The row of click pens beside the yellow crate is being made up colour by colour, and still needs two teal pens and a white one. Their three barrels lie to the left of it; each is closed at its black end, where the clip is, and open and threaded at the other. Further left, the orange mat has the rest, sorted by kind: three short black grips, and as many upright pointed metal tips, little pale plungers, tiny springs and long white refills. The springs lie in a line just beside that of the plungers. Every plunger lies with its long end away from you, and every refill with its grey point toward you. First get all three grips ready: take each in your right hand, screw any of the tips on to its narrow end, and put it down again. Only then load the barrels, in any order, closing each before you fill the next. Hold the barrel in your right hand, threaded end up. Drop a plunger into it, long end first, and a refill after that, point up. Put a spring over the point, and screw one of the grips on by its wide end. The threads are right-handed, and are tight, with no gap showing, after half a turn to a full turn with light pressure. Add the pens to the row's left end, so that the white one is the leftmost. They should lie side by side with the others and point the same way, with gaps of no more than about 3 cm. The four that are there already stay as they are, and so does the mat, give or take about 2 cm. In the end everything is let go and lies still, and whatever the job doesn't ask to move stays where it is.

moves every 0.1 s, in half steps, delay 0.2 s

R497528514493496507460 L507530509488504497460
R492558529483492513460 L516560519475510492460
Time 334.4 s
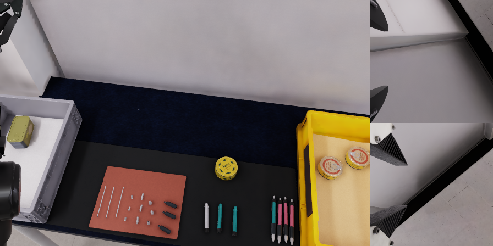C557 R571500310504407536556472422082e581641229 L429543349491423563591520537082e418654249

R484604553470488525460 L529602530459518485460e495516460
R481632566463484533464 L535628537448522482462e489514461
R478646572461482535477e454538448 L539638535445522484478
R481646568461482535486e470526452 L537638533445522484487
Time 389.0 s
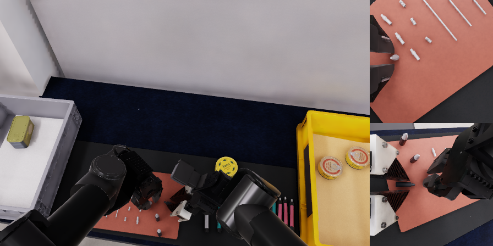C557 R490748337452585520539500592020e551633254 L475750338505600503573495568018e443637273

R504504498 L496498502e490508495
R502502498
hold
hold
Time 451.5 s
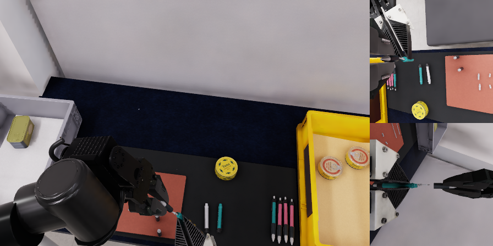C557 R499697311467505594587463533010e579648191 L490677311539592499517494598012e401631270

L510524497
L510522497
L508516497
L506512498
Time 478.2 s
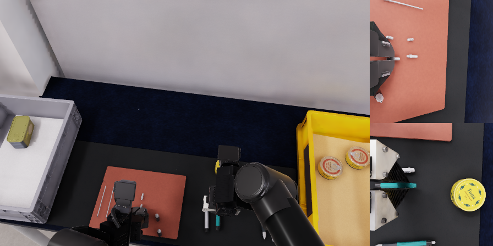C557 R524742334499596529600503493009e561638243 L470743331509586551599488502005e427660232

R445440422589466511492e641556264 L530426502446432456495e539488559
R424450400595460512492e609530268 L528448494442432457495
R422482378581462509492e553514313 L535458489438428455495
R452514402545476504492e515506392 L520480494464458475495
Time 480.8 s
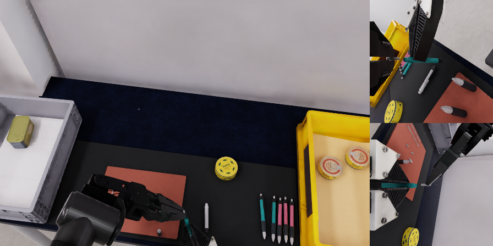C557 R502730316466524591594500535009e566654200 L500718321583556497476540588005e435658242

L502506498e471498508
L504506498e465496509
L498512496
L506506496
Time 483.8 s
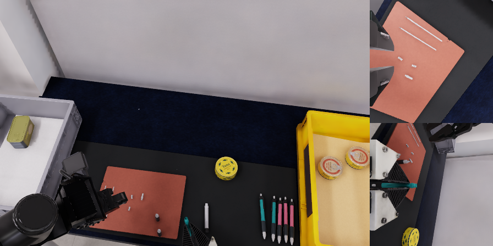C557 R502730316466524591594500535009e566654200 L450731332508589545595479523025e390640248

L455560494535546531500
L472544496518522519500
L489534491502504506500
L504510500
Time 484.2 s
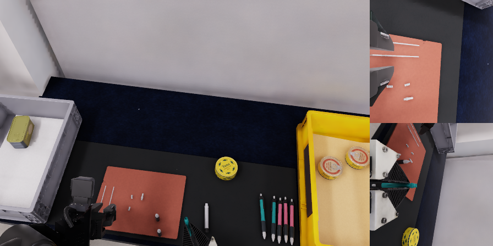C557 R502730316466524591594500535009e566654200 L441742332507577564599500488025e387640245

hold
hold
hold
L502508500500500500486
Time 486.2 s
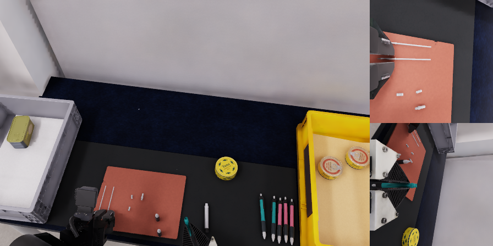C557 R502730316466524591594500535010e566654200 L442749332506576564600500490012e392644245

L498500500500500500493
L494502500
L494502500
L496502500
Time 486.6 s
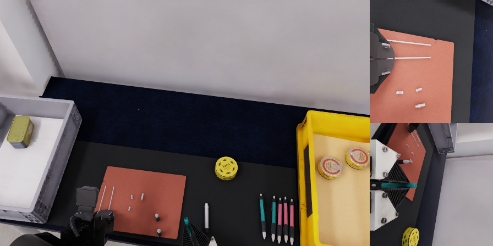C557 R502730316466524591594500535010e566654200 L442749332507576564599499490001e392644245

L494502500
L494502500
L500482498496494498500
L504464498492490495500
L530424502478474480500
L550396502465458469500
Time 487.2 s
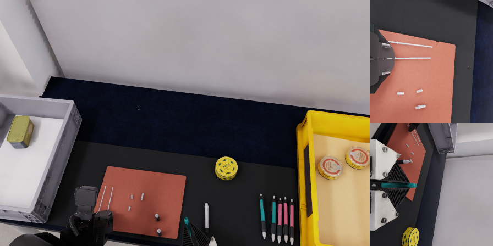C557 R502730316466524591594500535010e566654200 L442747331506579562600498494001e391643245

L569382514461450461500
L571392512455446460500
L573408512450440456500
L575418512448434454500e558530519
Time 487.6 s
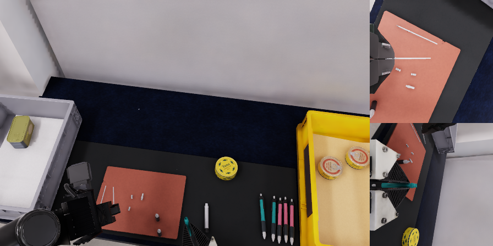C557 R502730316466524591594500535010e566654200 L455727329511594531589476540001e393642249

L571436512446430454500e567534515
L573444508442428451500
L571448506440428451500
L571444510442428451500
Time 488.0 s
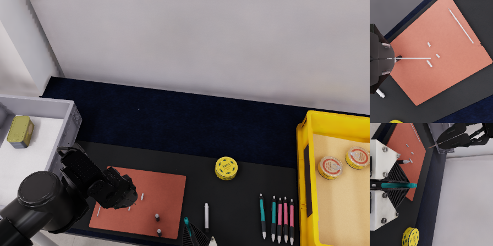C557 R502730316466524591594500535010e566654200 L471714328536593502548480585001e405647252

L573446506440428451500
L573448504440428453500e544514502
L570458500444434456500e538512495
L564464501453442462500
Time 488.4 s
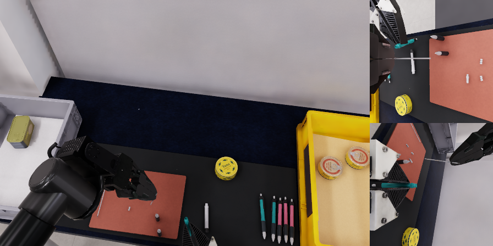C557 R502730316466524591594500535010e566654200 L486705328565576492501510600001e416651253

L556478495465458469500
L542494493476472478500
L522504496489486491500
L512510495498496498500
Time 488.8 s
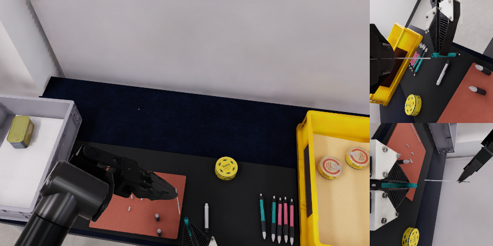C557 R502730316466524591594500535010e566654200 L498701328582557497476539589001e424654250

L502506498
hold
hold
hold
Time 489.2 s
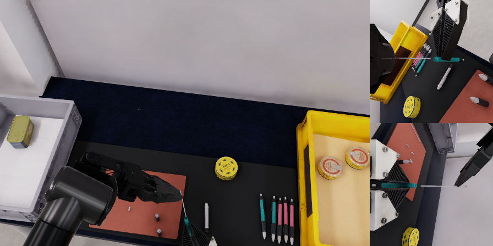C557 R502730316466524591594500535010e566654200 L498702327582557498475539589001e426655249

hold
L500502502
L500508500
L500510498
L502508498
L502508498
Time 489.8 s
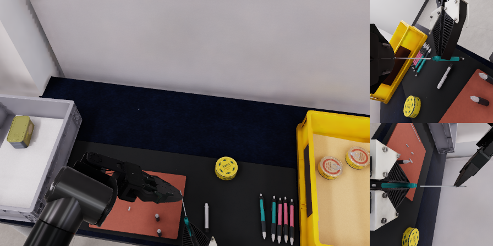C557 R502730316466524591594500535010e566654200 L498703327582557498475539589001e426655248

L502510496
L502514494
L502516494
L503524490
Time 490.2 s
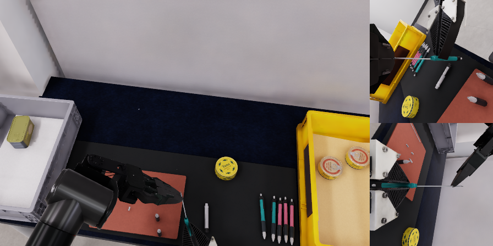C557 R502730316466524591594500535010e566654200 L499706326582557498475538589001e426656247

L505530486
L507540481
L507546481
L506546479
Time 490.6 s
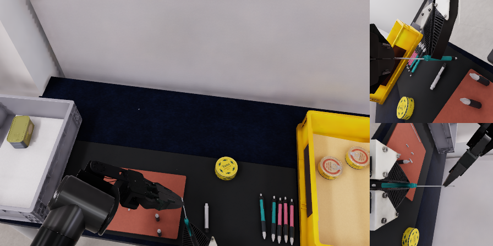C557 R502730316466524591594500535010e566654200 L500711324582557498475538589001e427657246

L507544481
L505526488
L502510494
hold
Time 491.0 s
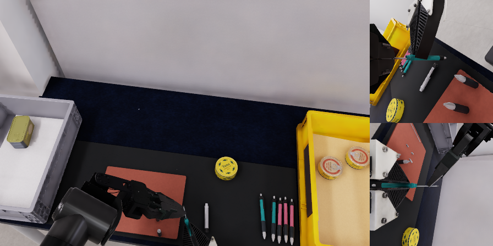C557 R502730316466524591594500535010e566654200 L500719321582557498475539589001e428657244

hold
L500500500500500498526
L500498500498500498526
L488490501502502502521
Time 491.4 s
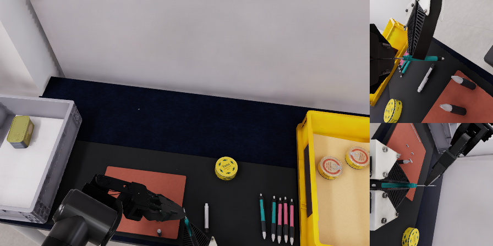C557 R502730316466524591594500535010e566654200 L501719321582557498475539589011e427657244

L478478502504506504509
L458482505526528518500
L447490510545550530500
L443492517555562538500
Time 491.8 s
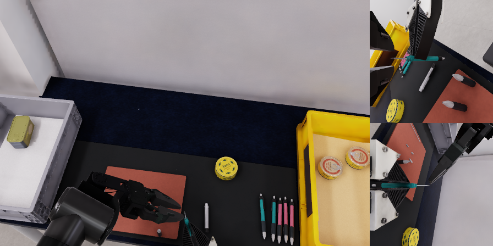C557 R502730316466524591594500535010e566654200 L496717321579562495481532593025e423656245

L445494515557566539500
L445500513558568541500
L445502513560570543500
L449512512560570543500
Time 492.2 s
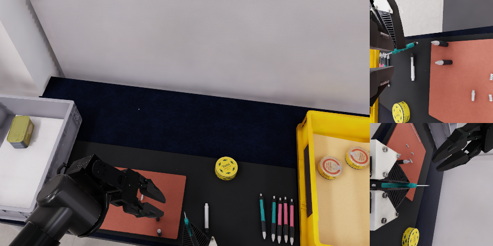C557 R502730316466524591594500535010e566654200 L482716325551586496529487595025e410650251

L451520514560570541500
L453534514560570541500e451466512
L451542514560570543500
L455552510558570543500
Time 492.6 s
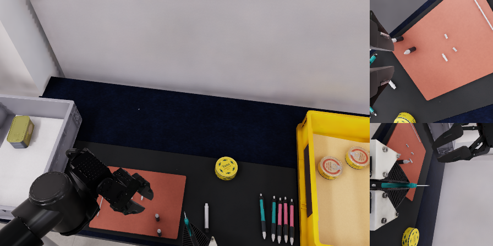C557 R502730316466524591594500535010e566654200 L473720329528595516571469563025e402645253

L459558509556568542500
L458564507554566542500
L460566505551564540500
L466562501541552533500
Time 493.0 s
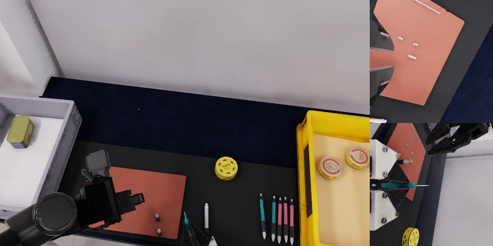C557 R502730316466524591594500535010e566654200 L463732334514585551599483501025e395642253

L468558497530538526500
L480542496515518515500
L487532493502504506500
L500512500
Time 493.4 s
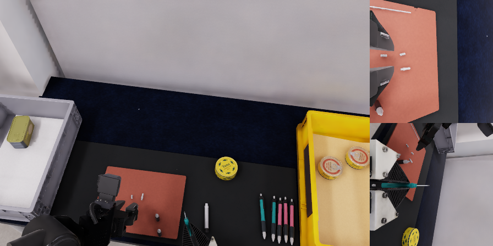C557 R502730316466524591594500535010e566654200 L458742334515577563597500477025e394642251

L496506500
hold
hold
hold
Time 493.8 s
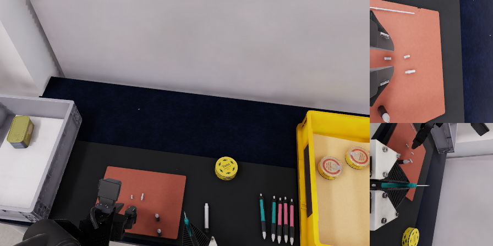C557 R502730316466524591594500535010e566654200 L458743334515577563597500477025e395643251

hold
L500508500500500500486
L500516498500498500486
L500524498500498500489
L498528496
L496524498
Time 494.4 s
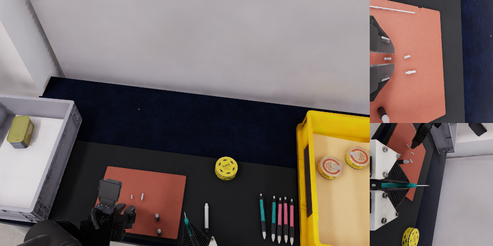C557 R502730316466524591594500535010e566654200 L458746335515576563597500478013e397644251

L496520498
L498512498
L500510498
L500506500
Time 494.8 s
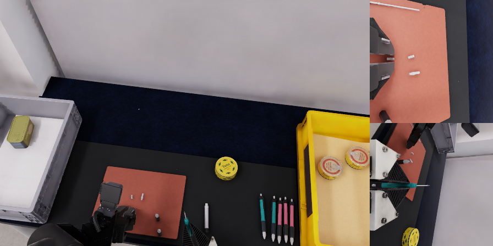C557 R502730316466524591594500535010e566654200 L458749334514576563597500478012e398645250

hold
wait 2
L500502498498500500495
L500502498498500500495
L498502498500500500495
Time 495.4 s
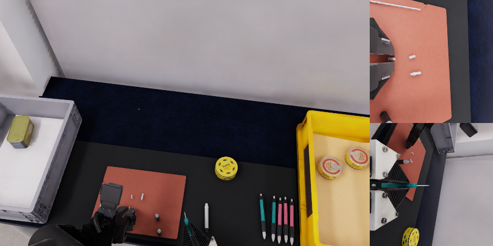C557 R502730316466524591594500535010e566654200 L458749334515576563597500478010e399645250

L496502500500500500495
L496502498500500500495
L496502498
L496502498
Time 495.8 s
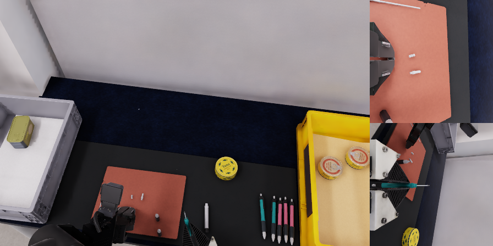C557 R502730316466524591594500535010e566654200 L459749334515576563597499477004e399645250

L496502498
L496502498498500502508
L496502498
L502484498494494497500
L506466496489488493500
L530434498470464478500
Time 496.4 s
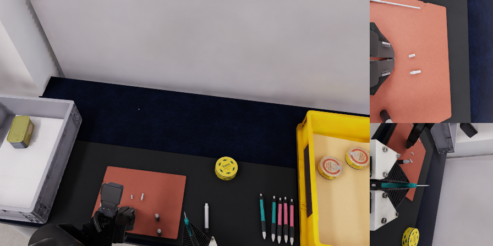C557 R502730316466524591594500535010e566654200 L458749333514578561598499479004e398645251

L554412496453444464500
L567400507450436456500
L565410505448434456500
L560430501444432456500
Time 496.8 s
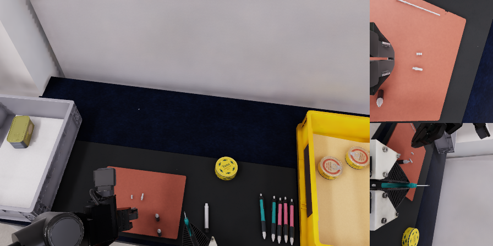C557 R502730316466524591594500535010e566654200 L466735329515593535593475526004e400644253

L556442501442430457500
L552454500440430457500e560530497
L552458500442430457500e559530491
L552460496440428455500
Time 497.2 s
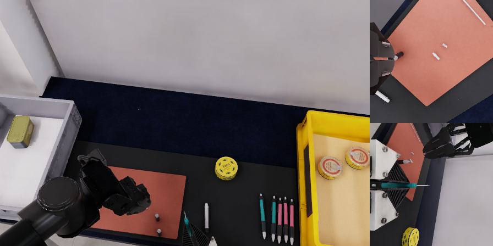C557 R502730316466524591594500535010e566654200 L478724327535594505559474577004e408648254

L550458496438428457500
L552458496440430457500
L554460494440430457500
L550468492445436462500e530516479
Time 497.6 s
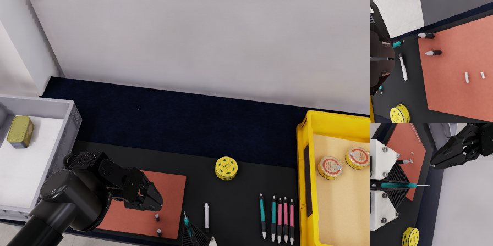C557 R502730316466524591594500535010e566654200 L489716326564577492507505600004e418653251

L552470492451444464500e528516478
L540486493468460475500
L535498489478472482500
L522506494489486493500
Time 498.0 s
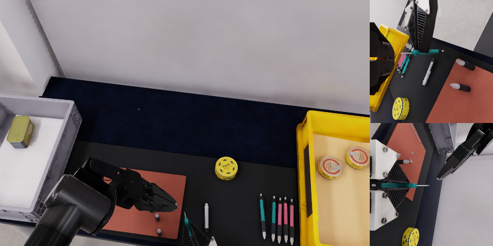C557 R502730316466524591594500535010e566654200 L497712323580560495479535591004e424656247

L516506497
L508502501
L504498502
L504496502
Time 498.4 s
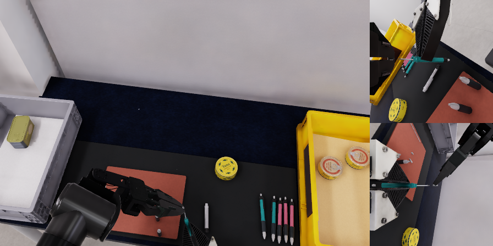C557 R502730316466524591594500535010e566654200 L500714322582557498475540588004e428657245

L504496502
L504496502
L504496504
L502496502
L502496502
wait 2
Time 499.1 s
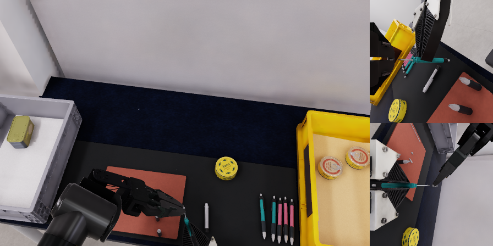C557 R502730316466524591594500535010e566654200 L500714322582557498475540588004e428657244

hold
L498502500
L496504500
L498506500
L498510498
L500508498
